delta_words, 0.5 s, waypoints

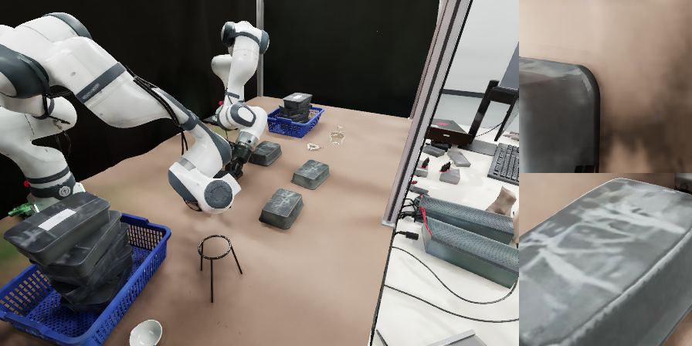R -184 595 789, -25 63 74, 96 24 12, 88. L -130 608 932, -39 64 -67, 34 77 54, 0. Camera 630, 0 51 86, 100 0 0

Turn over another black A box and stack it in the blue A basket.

R right 22 up 26 away 28 tipnear 4 cw 14 tipleft 19 L left 11 up 3 near 2 tipnear 1 cw 1 tipleft 2
